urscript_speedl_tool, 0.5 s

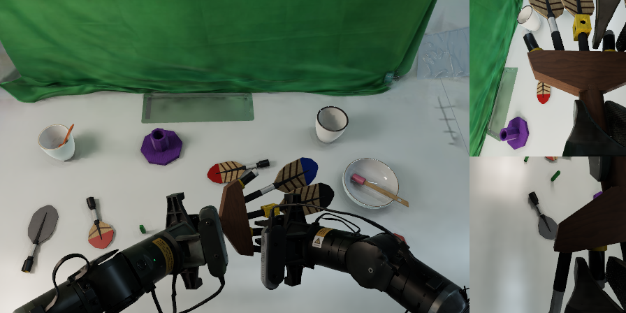R 59 643 231, -60 69 41, 0 -52 86, 24. L -33 611 227, 47 68 57, 20 54 -81, 22. Camera 824, 1 86 51, 100 -2 0

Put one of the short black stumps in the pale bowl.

speedl(in_tool([0.001, -0.001, 0.001, 0.00, -0.01, 0.00]), a=5) # right
rq_move(255) # right
speedl(in_tool([-0.001, 0.000, 0.000, 0.00, 0.00, 0.00]), a=5) # left
rq_move(255) # left
